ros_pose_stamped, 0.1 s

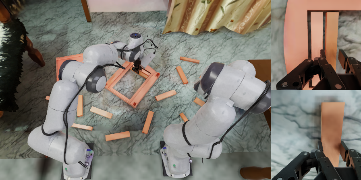R 301 -558 23, 0 1 -100, -79 62 0, 36. L 589 -98 37, -8 -10 -99, -79 61 0, 31. Camera -129 -30 1114, 46 -3 -89, -3 -100 2
right_pose: {position: {x: 0.3012, y: -0.5580, z: 0.0230}, orientation: {x: -0.436, y: 0.900, z: 0.003, w: 0.001}}
right_gripper: {position: 0.0356}
left_pose: {position: {x: 0.5892, y: -0.0975, z: 0.0373}, orientation: {x: 0.439, y: -0.896, z: 0.028, w: 0.057}}
left_gripper: {position: 0.0311}

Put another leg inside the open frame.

right_pose: {position: {x: 0.3009, y: -0.5569, z: 0.0307}, orientation: {x: -0.436, y: 0.900, z: 0.004, w: 0.002}}
right_gripper: {position: 0.0001}
left_pose: {position: {x: 0.5920, y: -0.0952, z: 0.0444}, orientation: {x: 0.439, y: -0.896, z: 0.025, w: 0.052}}
left_gripper: {position: 0.0316}
